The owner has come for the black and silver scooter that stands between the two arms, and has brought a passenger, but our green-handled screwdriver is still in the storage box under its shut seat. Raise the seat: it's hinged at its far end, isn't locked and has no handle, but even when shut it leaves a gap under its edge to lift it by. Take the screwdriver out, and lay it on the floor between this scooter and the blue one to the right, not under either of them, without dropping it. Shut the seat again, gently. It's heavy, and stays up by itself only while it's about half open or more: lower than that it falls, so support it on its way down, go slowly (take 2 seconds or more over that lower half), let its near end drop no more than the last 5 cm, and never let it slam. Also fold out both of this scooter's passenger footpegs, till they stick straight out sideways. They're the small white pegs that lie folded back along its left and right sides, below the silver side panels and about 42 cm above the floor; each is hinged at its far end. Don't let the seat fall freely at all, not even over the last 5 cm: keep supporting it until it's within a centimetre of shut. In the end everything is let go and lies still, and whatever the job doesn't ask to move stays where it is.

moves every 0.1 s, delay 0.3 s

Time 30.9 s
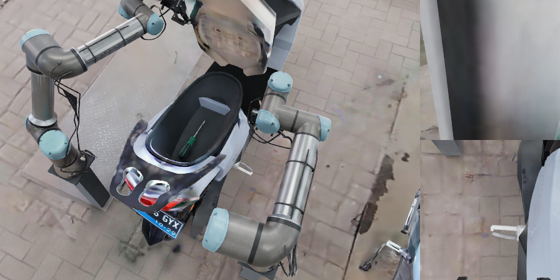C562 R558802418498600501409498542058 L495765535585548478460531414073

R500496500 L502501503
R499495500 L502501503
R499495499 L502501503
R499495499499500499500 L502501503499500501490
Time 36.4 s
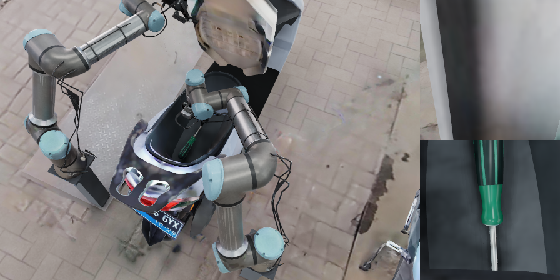C562 R488851458499600498413500550058 L496765537584549477460529413072

R490508479496498503500
R490508479496498503500
R490508479496498502500
R490508479496498502500
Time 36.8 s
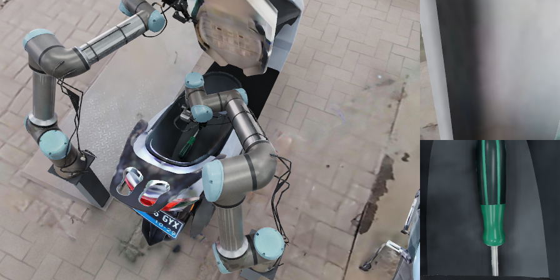C562 R486853453497600494412500548058 L496765537584549477460529413072

R490508479496498502500
R490508479496498502500
R490509479496498503500
R490509479496498503500
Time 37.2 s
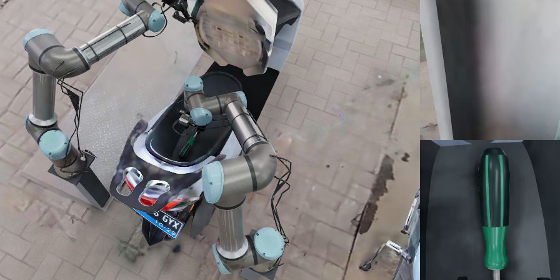C562 R484855448496599491412500547058 L496765537584549477460529413072

R490509480496498503500
R490510481496499502500
R491512483497499502500
R492513484497499502500
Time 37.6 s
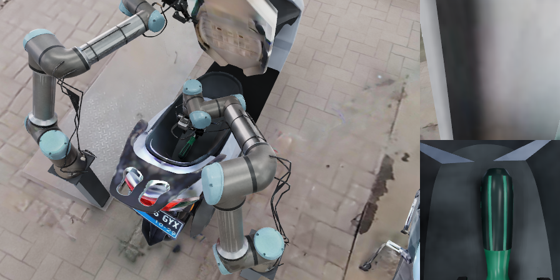C562 R482858443494599487411500546058 L496765537584549477460529413072

R493514486
R494512488
R495513491
R496513493
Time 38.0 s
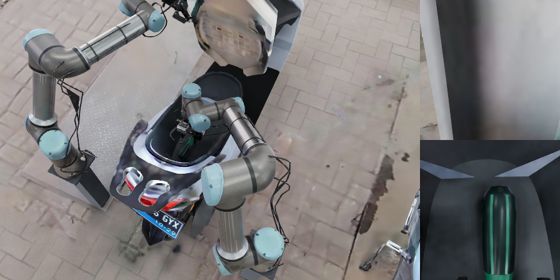C562 R480861439492598484411500545058 L496765537584549477460529413072

R497513495
R498513496
R499512497
R499511497
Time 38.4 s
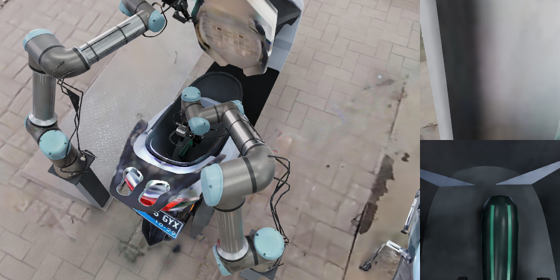C562 R478864437492598483411500545058 L496765537584549477460529413072

R499510497499499500500
R499509498
R499508498
R499507498
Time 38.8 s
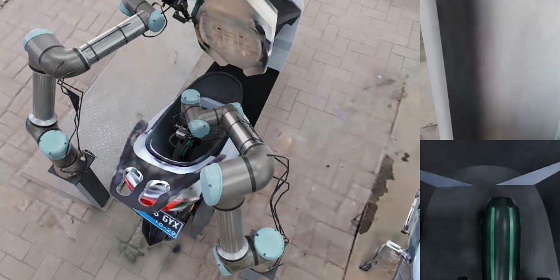C562 R478867436492598483411500545058 L496765537584549477460529413072

R499506499
R499506499
R499505499
R500505499
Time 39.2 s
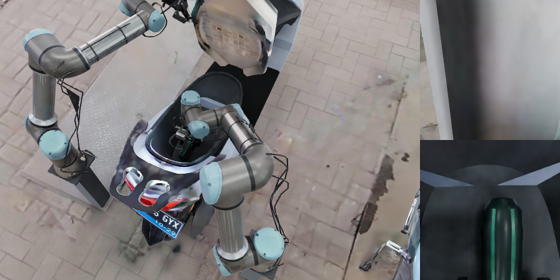C562 R478869435492598482410500544058 L496765537584549477460529413072

R500504499
R500504499
R500504499
R500504499
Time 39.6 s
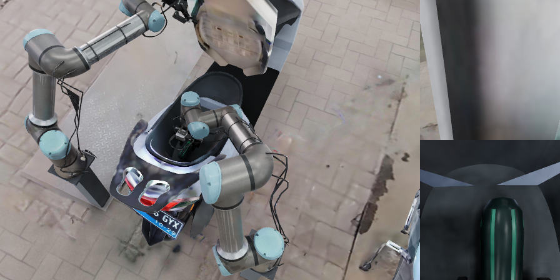C562 R478870435492598482410500544058 L496765537584549477460529413072

R500504499
R500504499
R499504499
R499504500
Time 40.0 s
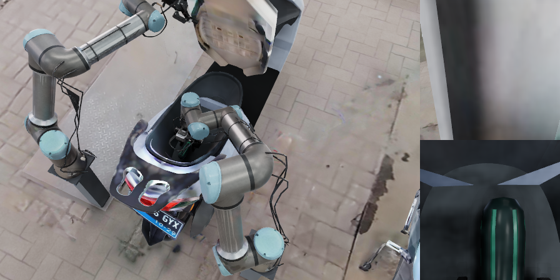C562 R478871435492598482410500544058 L496765537584549477460529413072

R499504500
R500503500
R500502500
hold
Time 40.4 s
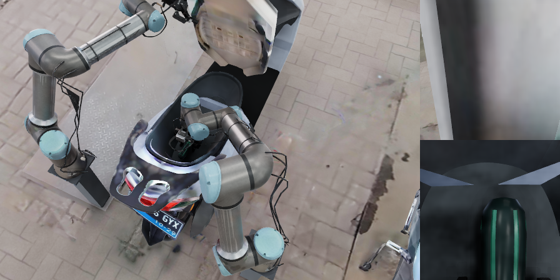C562 R477872434492598482410500544058 L496765537584549477460529413072

hold
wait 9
R500500500500500500460
R500500500500500500460
R500500500500500500460
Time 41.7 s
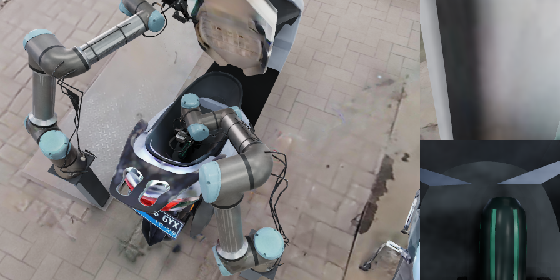C562 R477873434492598482410500544058 L496765537584549477460529413072

R500500500500500500460
R500500500500500500460
R500500500500500500468
R500500500500500500468
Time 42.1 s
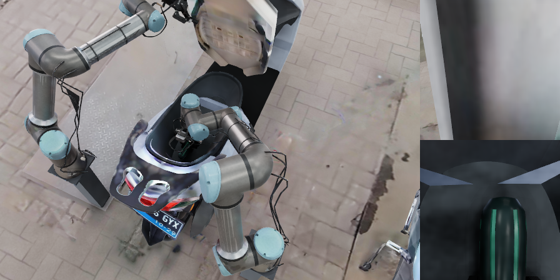C562 R477873434492598482410500544037 L496765537584549477460529413072

R500500500500500500468
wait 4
R501494501
R501488502
R502482503
R502477505
R503475505
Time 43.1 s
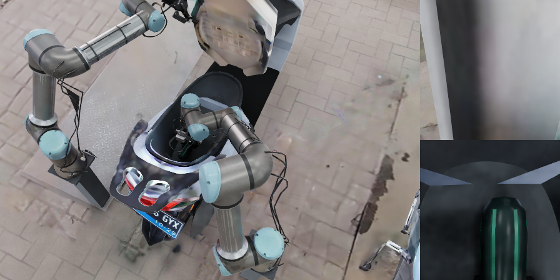C562 R477873434492598482410501544033 L496765537584549477460529413072

R503474505
R504474505
R504473505
R505473505
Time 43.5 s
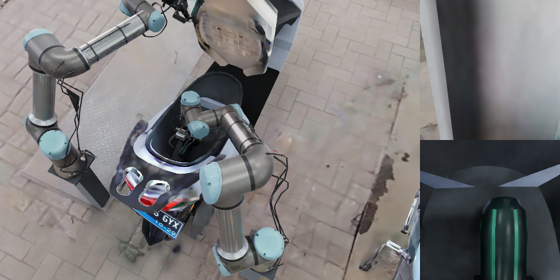C562 R478868435492598482410501544033 L496765537584549477460529413072

R505473505
R506473505
R506474505
R507474505
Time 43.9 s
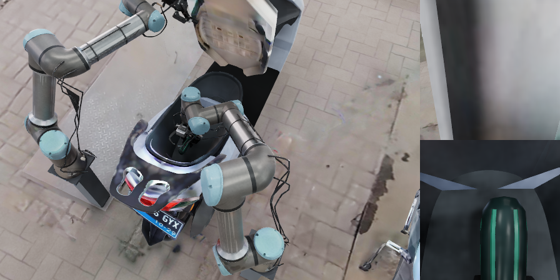C562 R479863436492598482410501544033 L496765537584549477460529413072

R508474505
R509474505
R509474504
R509474504
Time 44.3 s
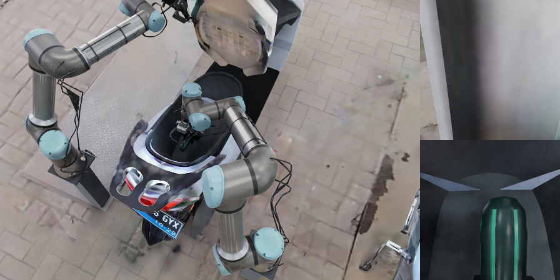C562 R480857437492598482410501544033 L496765537584549477460529413072

R510475504
R510475504
R510475504
R510475503
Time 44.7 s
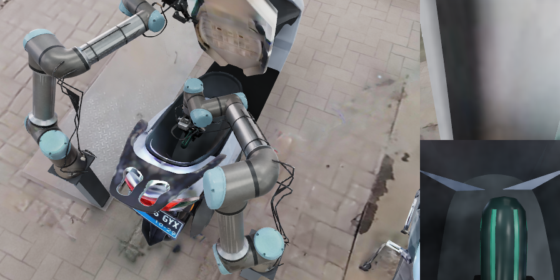C562 R482851438492598482410501544033 L496765537584549477460529413072

R511475503
R511474503
R511475503
R511474504
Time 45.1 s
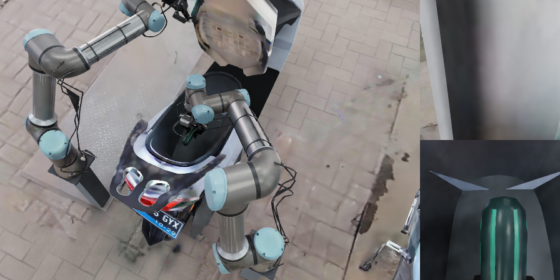C562 R484846438492598482410501544033 L496765537584549477460529413072

R511475504
R510475504501499500490
R510475503
R510475503
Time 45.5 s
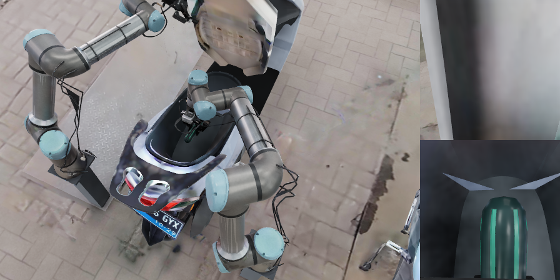C562 R487840439492598482410501544033 L496765537584549477460529413072

R511474503
R511474503
R511474503
R511475503
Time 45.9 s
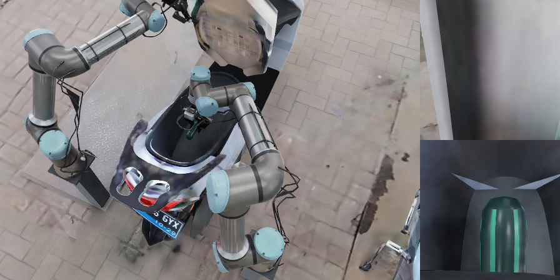C562 R489835440492598482410501543033 L496765537584549477460529413072

R511475503
R511475503
R511475503
R509478503
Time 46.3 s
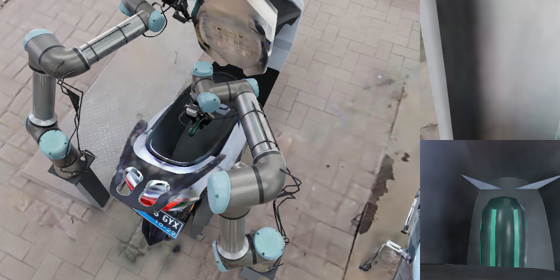C562 R491830440492598482410501543033 L496765537584549477460529413072

R508481503
R505486502
R504490501
R502493501
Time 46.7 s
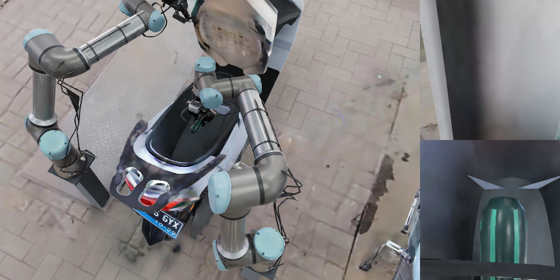C562 R493824441492598482410501543033 L496765537584549477460529413072

R502495501
R501496501
R501497501
R501497500
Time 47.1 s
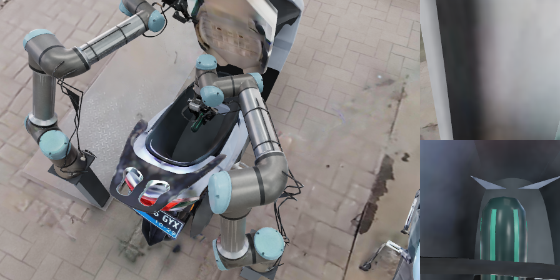C562 R494822441492598482410500543033 L496765537584549477460529413072

R501498500
R501498500
R501498500
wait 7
R511498500
R540491497
R580483489
R620476476
R605479477
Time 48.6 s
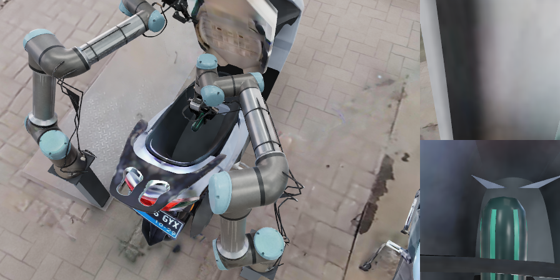C562 R495821442492598483410500543033 L496765537584549477460529413072

R622477462
R627477448
R602482454
R601483444
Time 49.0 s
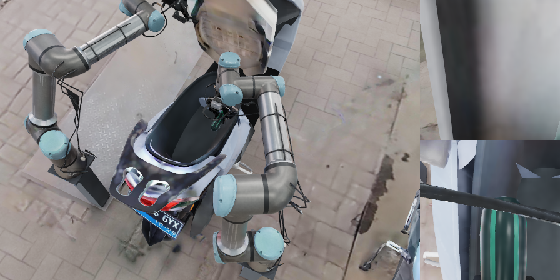C562 R518816439492598483410500543033 L496765537584549477460529413072

R588487443
R571490449
R550494462
R529497476
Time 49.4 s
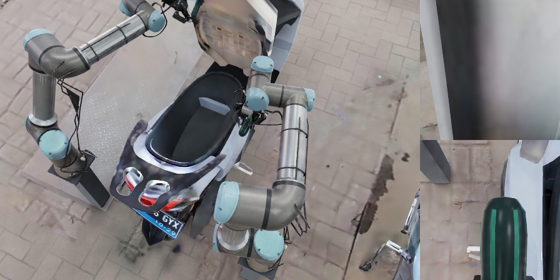C562 R545811429492598483410500543033 L496765537584549477460529413072

R515499487
R507500493
R503500497
R501501498
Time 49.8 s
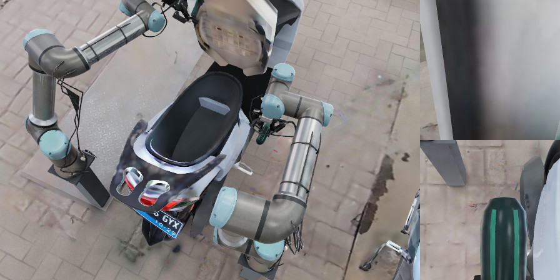C562 R560809419492598483410500543033 L496765537584549477460529413072

hold
hold
hold
hold
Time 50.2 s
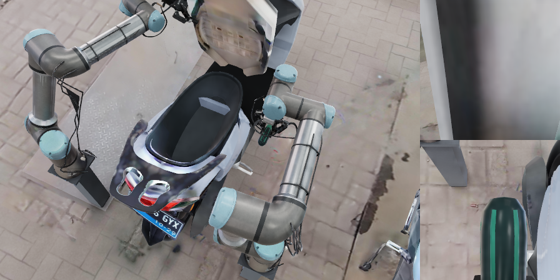C562 R561809419492598483410500543033 L496765537584549477460529413072

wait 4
R503503502
R511512507
R523526515
R538543522
R554562528
R570581530
R583599528
R568581520
